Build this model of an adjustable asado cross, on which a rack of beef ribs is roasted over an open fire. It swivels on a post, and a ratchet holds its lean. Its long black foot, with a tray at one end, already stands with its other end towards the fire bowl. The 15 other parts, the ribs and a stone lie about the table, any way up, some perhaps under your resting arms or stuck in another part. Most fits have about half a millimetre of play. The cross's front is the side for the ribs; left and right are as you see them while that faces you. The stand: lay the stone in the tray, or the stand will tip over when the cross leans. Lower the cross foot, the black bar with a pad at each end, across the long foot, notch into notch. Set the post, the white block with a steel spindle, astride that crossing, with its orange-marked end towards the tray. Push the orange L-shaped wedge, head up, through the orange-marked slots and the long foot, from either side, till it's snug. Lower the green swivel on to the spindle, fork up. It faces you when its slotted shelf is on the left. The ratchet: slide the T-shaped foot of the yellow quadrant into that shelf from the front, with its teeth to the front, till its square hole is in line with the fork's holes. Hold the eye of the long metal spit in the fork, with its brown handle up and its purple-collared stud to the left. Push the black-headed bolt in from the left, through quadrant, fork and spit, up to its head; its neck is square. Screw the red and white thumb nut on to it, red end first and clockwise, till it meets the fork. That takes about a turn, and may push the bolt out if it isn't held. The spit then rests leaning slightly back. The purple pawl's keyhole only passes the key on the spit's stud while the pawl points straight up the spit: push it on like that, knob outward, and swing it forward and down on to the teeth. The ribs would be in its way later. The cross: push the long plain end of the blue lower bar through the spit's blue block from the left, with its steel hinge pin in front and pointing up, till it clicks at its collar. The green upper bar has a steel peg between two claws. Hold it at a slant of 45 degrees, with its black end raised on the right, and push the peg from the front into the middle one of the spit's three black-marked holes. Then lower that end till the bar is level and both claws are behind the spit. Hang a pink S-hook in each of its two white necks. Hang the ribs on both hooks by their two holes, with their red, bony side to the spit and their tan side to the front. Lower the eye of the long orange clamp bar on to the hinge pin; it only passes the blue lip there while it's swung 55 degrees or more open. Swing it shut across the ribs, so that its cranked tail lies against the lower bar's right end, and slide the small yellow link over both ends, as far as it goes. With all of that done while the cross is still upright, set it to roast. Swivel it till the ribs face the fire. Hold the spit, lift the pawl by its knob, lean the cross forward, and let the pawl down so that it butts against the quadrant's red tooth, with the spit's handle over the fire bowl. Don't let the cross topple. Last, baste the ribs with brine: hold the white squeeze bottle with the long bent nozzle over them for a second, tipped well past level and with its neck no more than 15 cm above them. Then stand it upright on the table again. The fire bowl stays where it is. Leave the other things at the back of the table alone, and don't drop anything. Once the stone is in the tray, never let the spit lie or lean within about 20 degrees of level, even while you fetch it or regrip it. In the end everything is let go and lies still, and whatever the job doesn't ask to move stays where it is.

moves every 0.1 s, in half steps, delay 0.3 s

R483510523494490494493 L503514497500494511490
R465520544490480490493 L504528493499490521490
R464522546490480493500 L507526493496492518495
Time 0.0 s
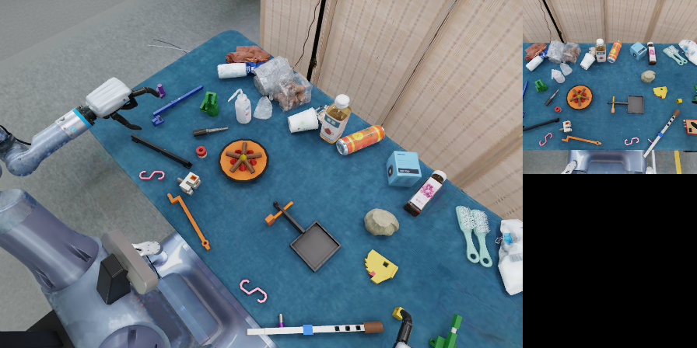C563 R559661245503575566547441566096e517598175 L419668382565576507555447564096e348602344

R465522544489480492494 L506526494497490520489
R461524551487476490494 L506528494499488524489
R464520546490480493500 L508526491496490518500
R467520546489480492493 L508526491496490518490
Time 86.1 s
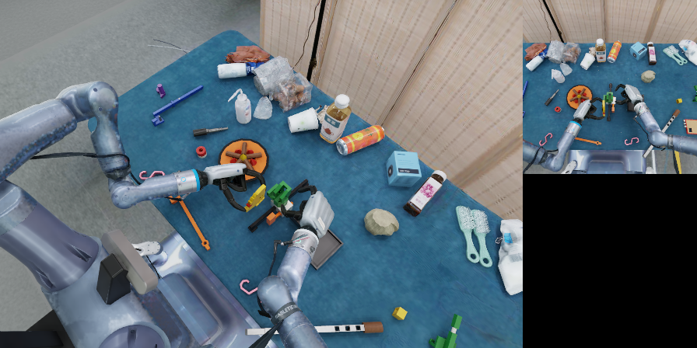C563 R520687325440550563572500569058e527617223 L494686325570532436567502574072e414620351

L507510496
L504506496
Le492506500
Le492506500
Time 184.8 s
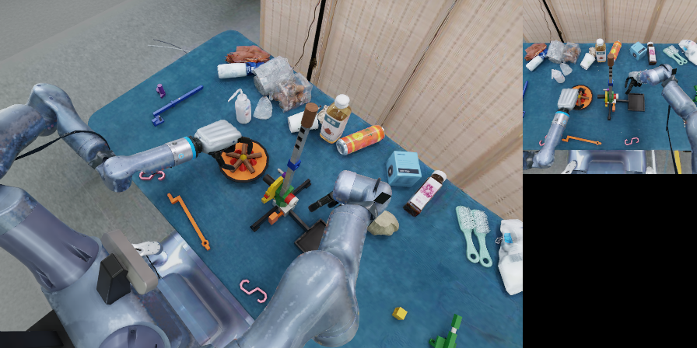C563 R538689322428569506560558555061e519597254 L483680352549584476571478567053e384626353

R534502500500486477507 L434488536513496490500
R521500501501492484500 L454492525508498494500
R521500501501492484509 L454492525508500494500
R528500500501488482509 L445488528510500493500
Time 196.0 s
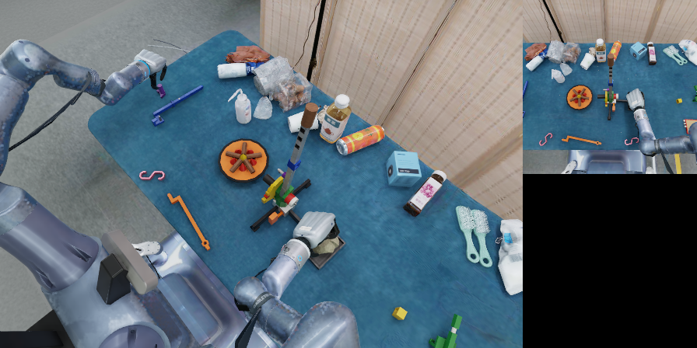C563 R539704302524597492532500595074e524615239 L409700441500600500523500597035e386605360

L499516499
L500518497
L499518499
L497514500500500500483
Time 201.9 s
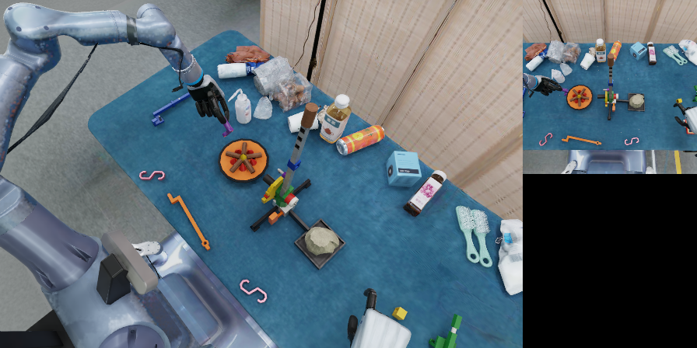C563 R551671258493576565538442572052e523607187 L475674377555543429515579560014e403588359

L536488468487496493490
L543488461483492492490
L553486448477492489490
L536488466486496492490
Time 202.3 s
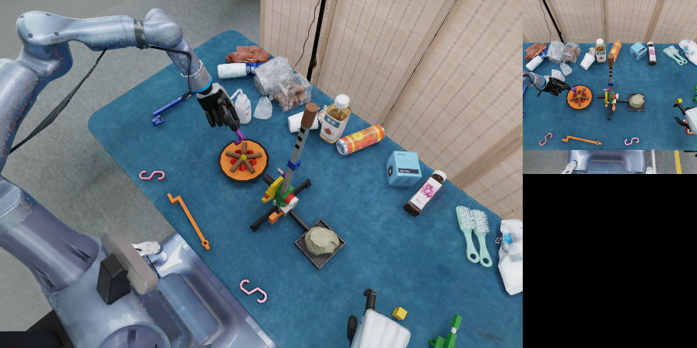C563 R551672258493576565538442572052e523607186 L483672370561531427518584551014e406591359

L536488468487496493490
L543486464483494492490
L545488457481494490490
L536490466484496493490
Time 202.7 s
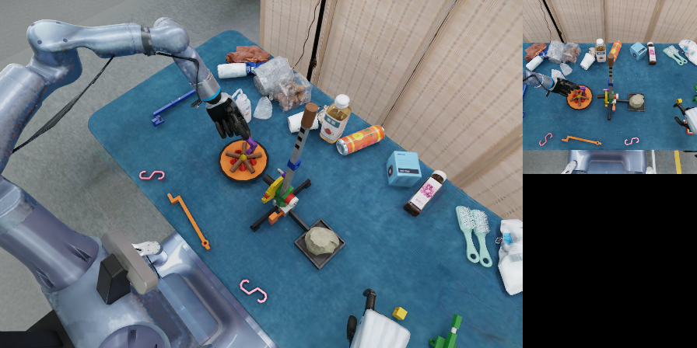C563 R551672258493576565538442572052e523608186 L491671361566518427521589541014e408595359

L529492476491498494490
L524492478494498497490
L520492483
L517494486497500497490
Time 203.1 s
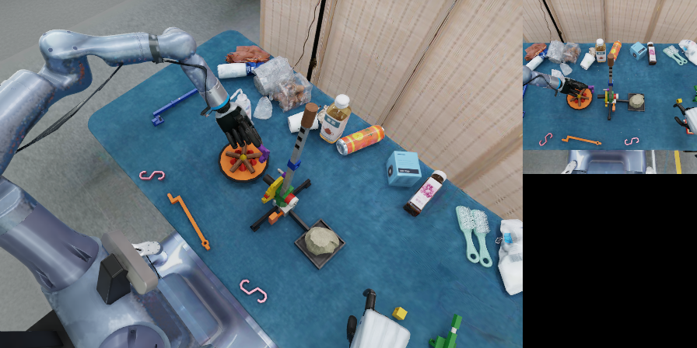C563 R551672258493576565538442572052e523608186 L499669354569506428525592531014e411599358

L515496490
L511496491497498500490
L513494493
L511494491499500499490
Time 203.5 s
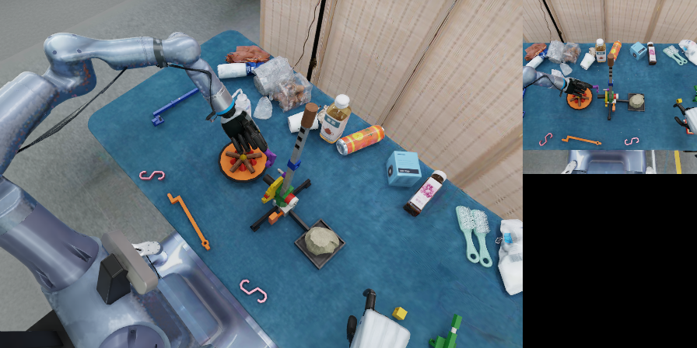C563 R551672258493576565538442572052e523608186 L503668350570502429526592528014e412600357

L510496493
L506496497
L504496501
L501496501
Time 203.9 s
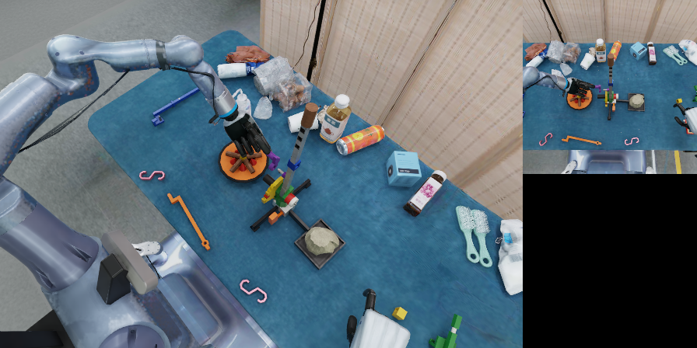C563 R551672258493576565538442572052e523608186 L505668348571500429526593527014e413600357

hold
L500496503
L502498507
L501498504
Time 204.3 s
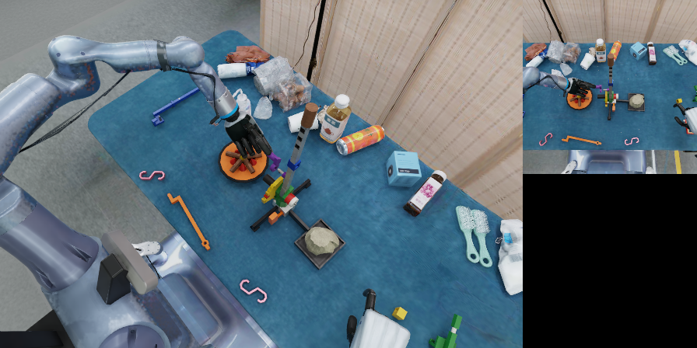C563 R551672258493576565538442572052e523608186 L505668347571500429527593526014e413600357

hold
hold
hold
hold
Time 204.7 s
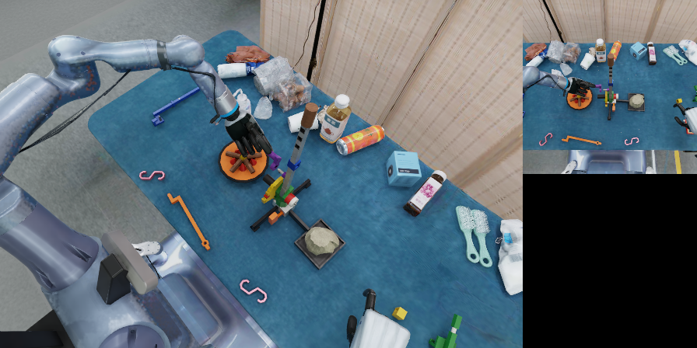C563 R551672258493576565538442572052e523608186 L506668348571500430526593527014e414600356

L503500497500502497490
L507500493500506494490
L510502493
L508500491
L510500490
L508500491
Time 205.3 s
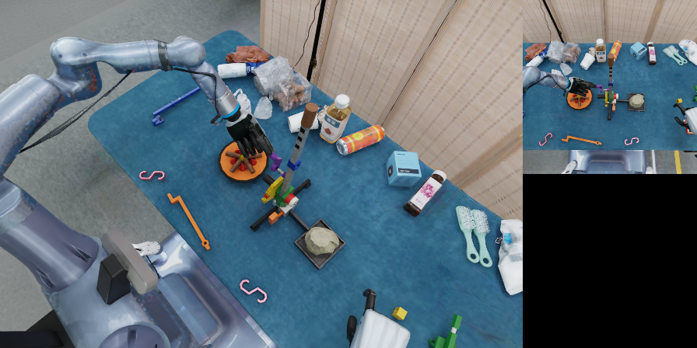C563 R551672258493576565538442572052e523608186 L506668347569499428529592527014e414601356

L510500493
L508500491
L510500490
L510500490
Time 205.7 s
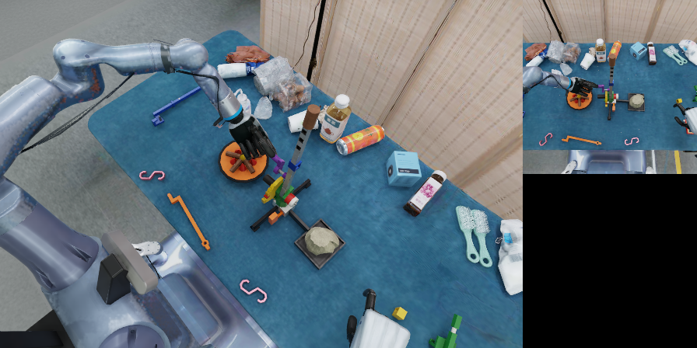C563 R551672258493576565538442572052e523608186 L508668346569499428529592526014e415602356

L510500490
L510500490
L507500493
L503500497
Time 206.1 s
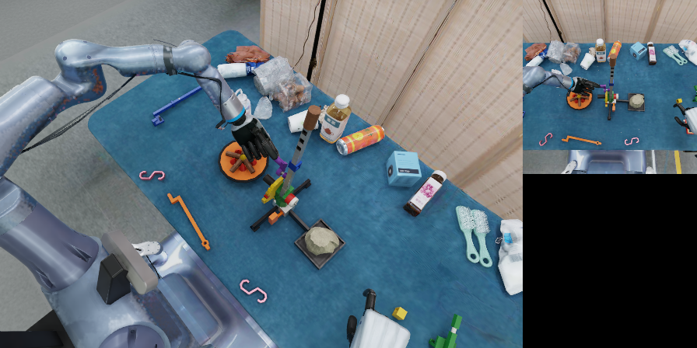C563 R551672258493576565538442572052e523608186 L510668344569499428529592526014e416601355

hold
hold
L501500496503498500490
L501498493506498503490
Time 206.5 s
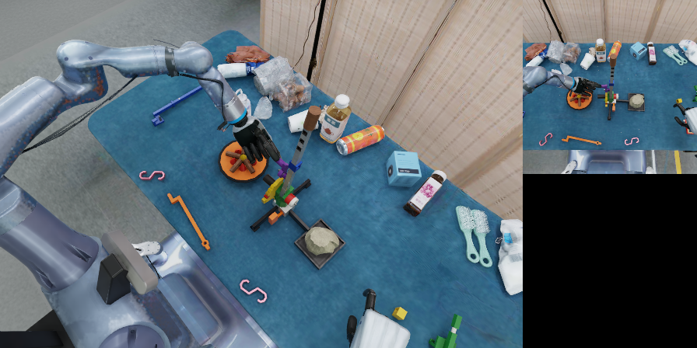C563 R551672258493576565538442572052e523608186 L511668343569499427529592526014e417601355

L501498496
L504500496
L503500497
hold
hold
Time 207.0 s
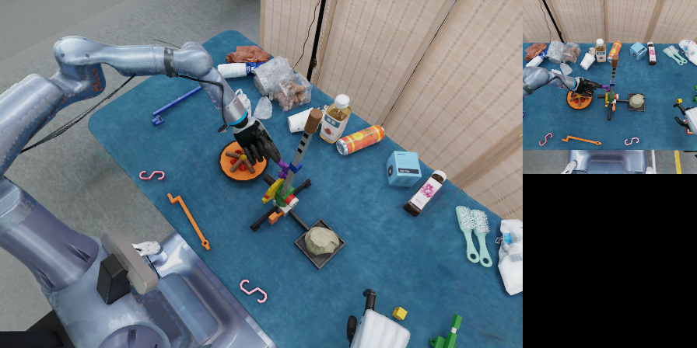C563 R551672258493576565538442572052e523608186 L511667342570501428528592529014e417600355

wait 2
L499498496513502490490
L497494494528504480490
L493496496532504473490
L493496499531504471490
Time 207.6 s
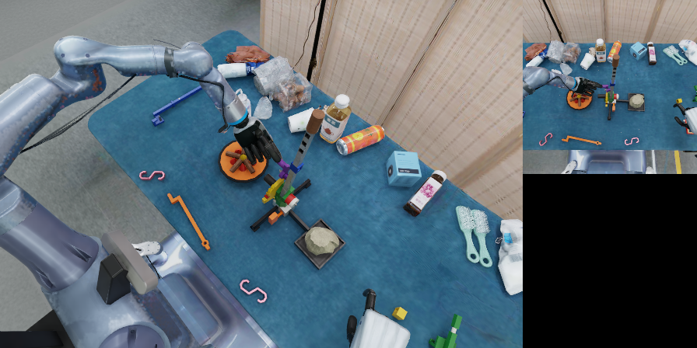C563 R551672258493576565538442572052e523608186 L511667342570502428529591530014e416599356

L493498499531504471490
L493498502529504473490
L494498497521506481490
L494498492525510480490
